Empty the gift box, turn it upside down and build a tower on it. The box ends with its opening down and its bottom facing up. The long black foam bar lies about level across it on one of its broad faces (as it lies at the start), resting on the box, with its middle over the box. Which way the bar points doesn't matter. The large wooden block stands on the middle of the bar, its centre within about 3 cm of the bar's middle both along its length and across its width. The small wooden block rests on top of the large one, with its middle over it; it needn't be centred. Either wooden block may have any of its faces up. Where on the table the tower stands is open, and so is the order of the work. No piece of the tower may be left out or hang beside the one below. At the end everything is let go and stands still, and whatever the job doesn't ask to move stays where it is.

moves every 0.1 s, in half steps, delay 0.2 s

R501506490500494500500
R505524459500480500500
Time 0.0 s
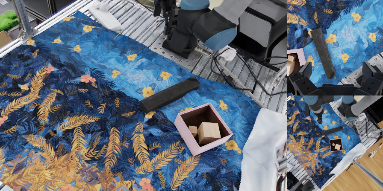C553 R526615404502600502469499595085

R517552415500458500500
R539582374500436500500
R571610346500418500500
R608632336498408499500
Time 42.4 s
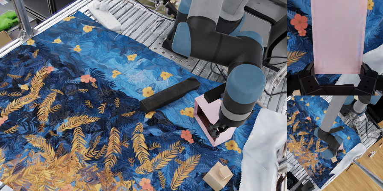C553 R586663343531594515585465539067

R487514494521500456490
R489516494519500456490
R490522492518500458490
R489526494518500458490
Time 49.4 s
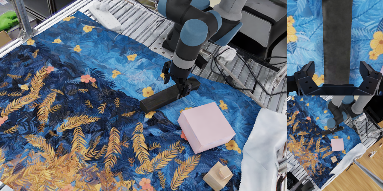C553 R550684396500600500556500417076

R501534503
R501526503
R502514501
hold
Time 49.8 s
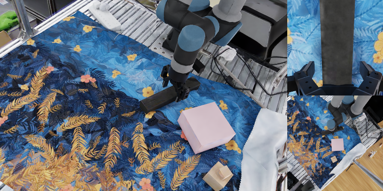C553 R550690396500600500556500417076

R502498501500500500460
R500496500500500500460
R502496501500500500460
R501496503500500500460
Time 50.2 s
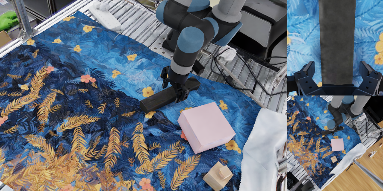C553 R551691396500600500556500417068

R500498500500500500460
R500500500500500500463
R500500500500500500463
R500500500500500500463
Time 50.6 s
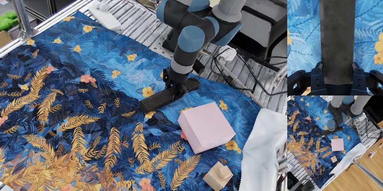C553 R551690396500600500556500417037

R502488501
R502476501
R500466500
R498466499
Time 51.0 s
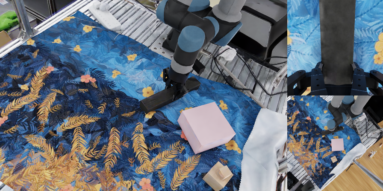C553 R551689396500600500556500417037

R498466499
R499464497
R499476497
R499476497
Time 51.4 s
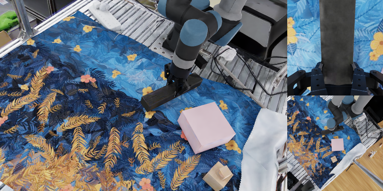C553 R551683397500600500556500417037

R498474499
R499464497
R499464497
R499464497
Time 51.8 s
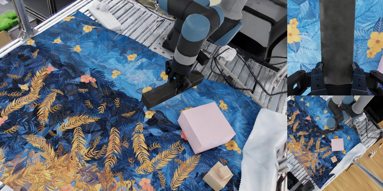C553 R551679397500600500556500417037

R499464497
R499476497
R499488497
hold
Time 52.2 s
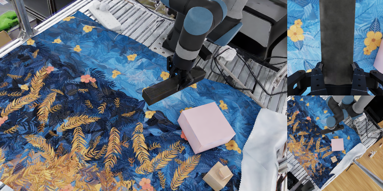C553 R551673397500600500556500417037

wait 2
R506494483500492500490
R524484438500472500490
R557474382500446500490
R599474339500426500490
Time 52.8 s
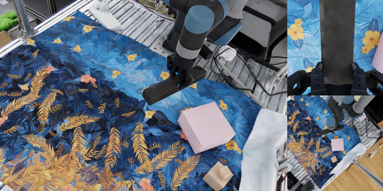C553 R551671394500600500558500419037

R631482330500420500490
R643494353500428500490
R611502404502450501490
R558504458502476501490
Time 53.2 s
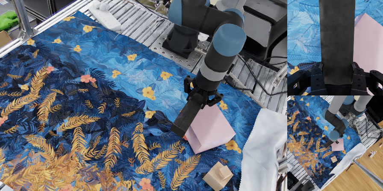C553 R569667367500600499587500450037

R514502490
hold
hold
hold
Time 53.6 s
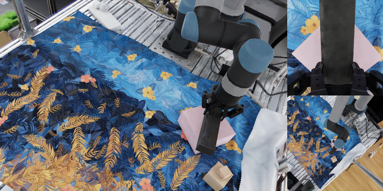C553 R580667359500600500594500465037

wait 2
R501514503500506500490
R503526505500510500490
R503526505500510500490
R501520503
R502516501
R502514501
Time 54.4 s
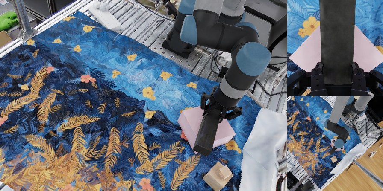C553 R580670359500600500592500461037

R501508503
R501504503500500500540
R501502503500500500540
R501502503500500500540
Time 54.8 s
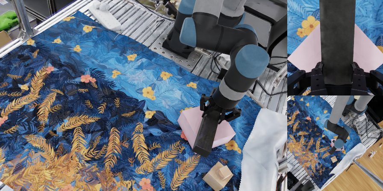C553 R580672359500600500592500461037

R501502503500500500540
R501490503500500500528
R501478503500500500515
R501468503
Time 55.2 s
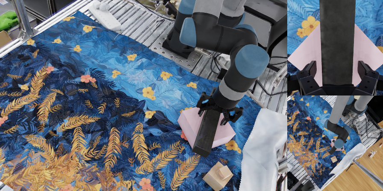C553 R580672359500600500592500461076

R500466500
R501464498
R501464498
R501464498
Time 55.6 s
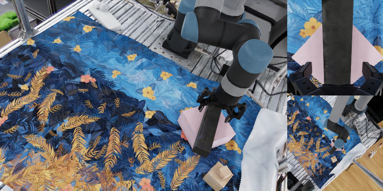C553 R580667359500600500592500461085

R501476498
R501488498
hold
hold
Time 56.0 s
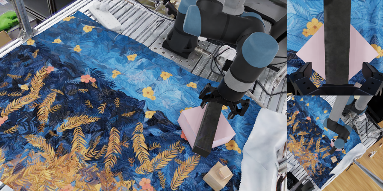C553 R580662359500600500592500461085

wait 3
R501498496500498500500
R501498484500488500500
R500498466500476500500
R500500448500462500500
R503504434500452500500
R505508422500444500500
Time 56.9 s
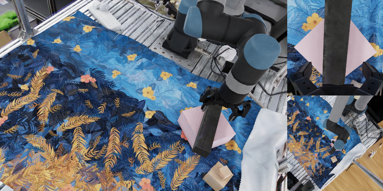C553 R580661355500600500595500469085

R505512415502438501500
R506514410503432499500
R509518408503430499500
R511522409501430498500
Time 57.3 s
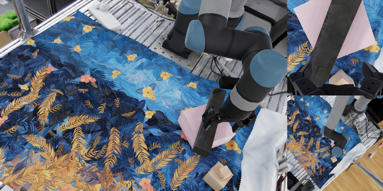C553 R580662341500600500600500504085

R511526413500434500500
R512528420502438501500
R512528430502444501500
R512526443502454501500
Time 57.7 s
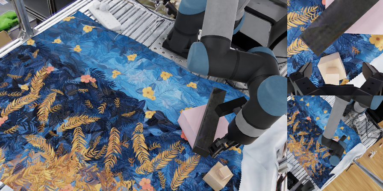C553 R582666324500600499589500545085

R509522459500464500500
R506516475500478500500
R503510490501490498500
R503506497
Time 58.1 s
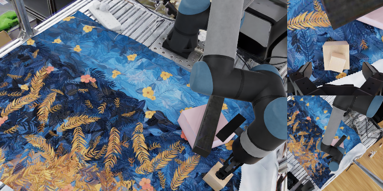C553 R583669314500600500573500568085

R502504501
R500504500
R500504500
R500504500
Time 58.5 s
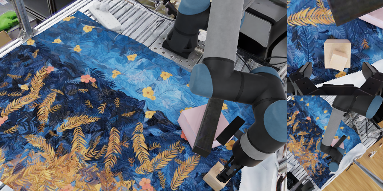C553 R584670314500600500572500570085

R499504502
R499506502
R499506502
R499504502
R499504502
R499504502
R499504502
R499504502
R501516503
R501528503
R501532503
R501532503
R501534503
R502538501
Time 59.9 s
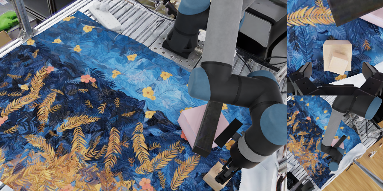C553 R584673314501600500572500570085

R502538501
R501532503
R501532503
R501532503
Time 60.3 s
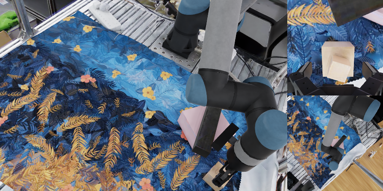C553 R584679314501600500572500570085

R501538503
R501538503
R501532503
R501518503
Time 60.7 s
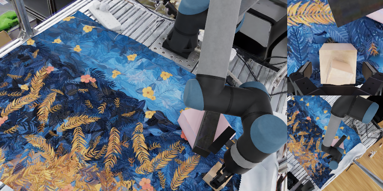C553 R584684314501600500572500570085

R501508503
R501502503502498501460
R501500503502498501460
R502496501500500500460
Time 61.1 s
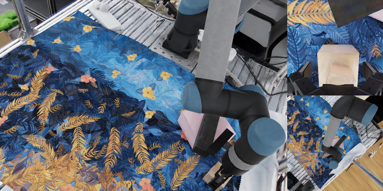C553 R584687314501600500572500570084

R501496498500500500460
R501496498500500500460
R500496500499500502460
R500486500499500502460
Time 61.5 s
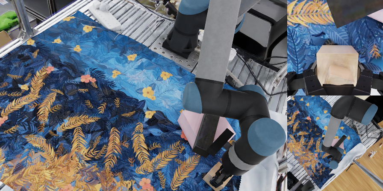C553 R584687314501600500571499570057

R501474498
R501462498
R501460498
R501458498
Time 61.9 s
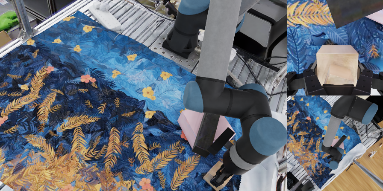C553 R584685314500600501571499570057

R501458496
R501466496
R501468496
R501466496
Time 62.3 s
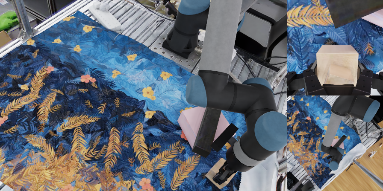C553 R584679314500600501571499570057

R499458496
R501456496
R501456496
R501458496
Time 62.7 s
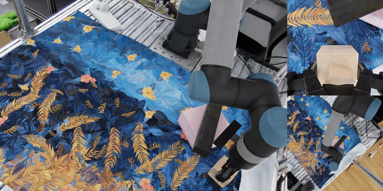C553 R584675314500600501571499570057

R499466496
R499466496
R499464496
R499458496
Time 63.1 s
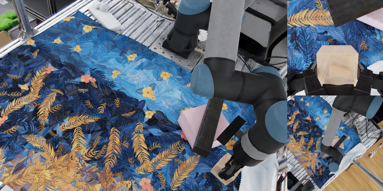C553 R584669314500600501571499570057

R499458497
R501456498
R501456498
R499466496
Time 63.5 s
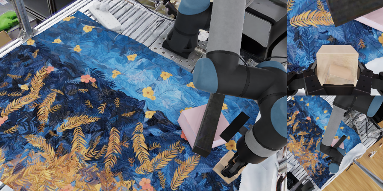C553 R584664314500600501571499570057

R499478496
R499488497
R499490497
R499490497
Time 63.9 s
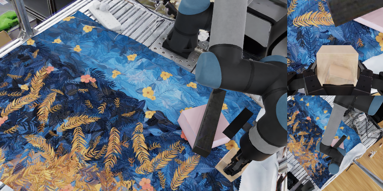C553 R584660314500600501571499570057

R501492498
R501492498
R499492497
R499492497
R499492497
R500494500
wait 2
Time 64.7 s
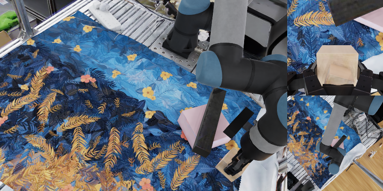C553 R584659314500600501571500570057

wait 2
R496494518500506500490
R488482568500518500490
R479472634500534500490
R477472686498548499490
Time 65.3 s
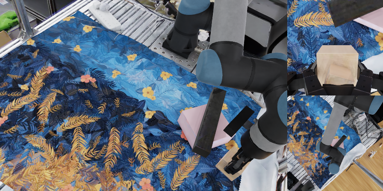C553 R584658316500600500573500569057

R480484702498552499490
R489498682500546500490
R494506627500532500490
R498506558500516500490
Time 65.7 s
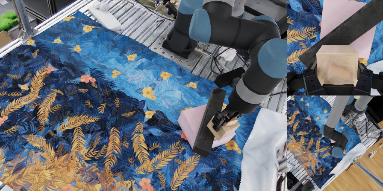C553 R580654347500600500589500546057

R498504514
hold
hold
hold
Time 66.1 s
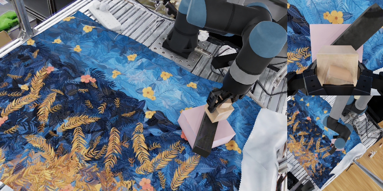C553 R580654359500600500593500537057

R499514502
R498526506
R498526506
R499520504
R500516500
R500514500
